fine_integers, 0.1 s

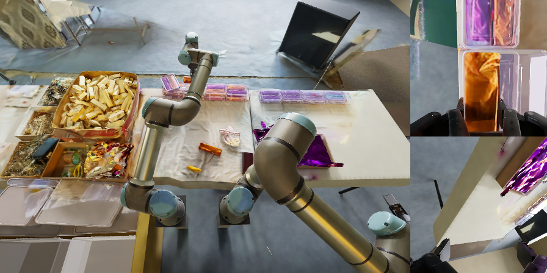R -56 -745 313, 62 -48 -62, 78 50 39, 87. L 866 42 141, 0 1 -100, -100 6 0, 44. Camera -161 1 1050, 51 -3 -86, -3 -100 1
-5579,-74524,31333,12478,18597,-802,8712,86590,4223,14068,-21563,22791,77,4397

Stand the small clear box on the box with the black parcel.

-5577,-74522,31326,12492,18600,-801,8715,86596,4220,12872,-21565,22791,75,438
